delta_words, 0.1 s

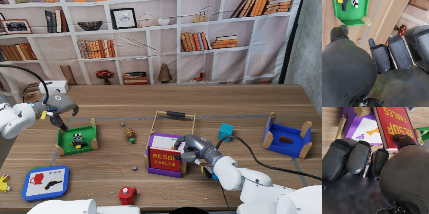R 43 815 619, -58 80 13, -19 2 -98, 9, tips -54 -155 228, -54 -172 227, -28 -136 138, -7 -141 132, 7 -152 120. L -361 736 716, -22 93 28, 25 -23 94, 51, tips -70 137 222, -70 199 222, -32 148 126, -15 158 120, 5 162 111. Camera 963, -1 68 73, 100 1 0

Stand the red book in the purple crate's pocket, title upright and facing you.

R right 1 down 8 tipaway 0 close 9t500500500i500500500m500500500 L right 0 tipaway 0 open 2t500500500i500500500r500500500
